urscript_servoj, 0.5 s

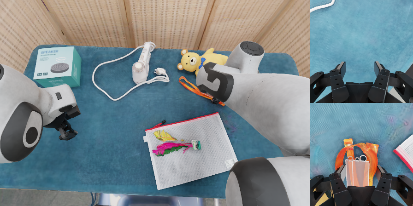R joints 16 38 -18 -108 17 141 56, 623 -273 19, -3 -1 -100, -92 40 2, 58. L joints 9 -14 -3 -152 -1 139 20, 406 296 172, 0 0 -100, -84 -54 0, 56. Camera 280 -4 754, 36 2 -93, 6 -100 0
servoj([0.2776, 0.6635, -0.3190, -1.8851, 0.3001, 2.4691, 0.9764]) # right
rq_move(81) # right
servoj([0.1644, -0.2384, -0.0494, -2.6581, -0.0180, 2.4181, 0.3426]) # left
rq_move(87) # left

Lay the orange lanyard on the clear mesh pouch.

servoj([0.2698, 0.6663, -0.3102, -1.8867, 0.3220, 2.4987, 0.9669]) # right
rq_move(82) # right
